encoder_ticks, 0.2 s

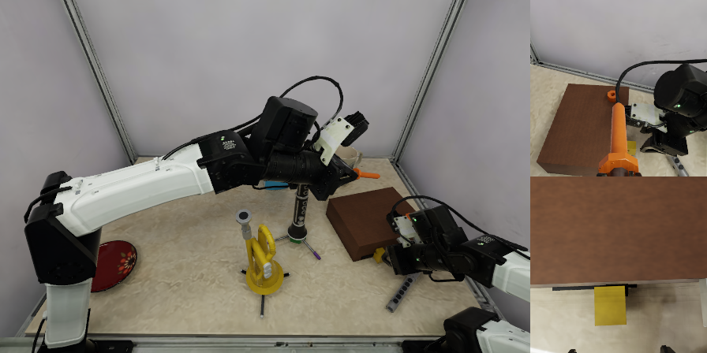R joints 21 46 25 -35 5 7, 210 -332 69, 53 13 -84, 23 -97 0, 45. L joints -70 115 122 -30 0 0, 208 -153 352, 32 -87 -38, -94 -35 0, 9. Camera -170 7 659, 77 0 -64, 0 -100 0
2292,2571,2329,1647,2102,2126,45,1257,3356,3438,1711,2050,2052,9

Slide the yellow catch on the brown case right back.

2300,2627,2305,1734,2100,2122,46,1257,3356,3438,1711,2050,2052,3
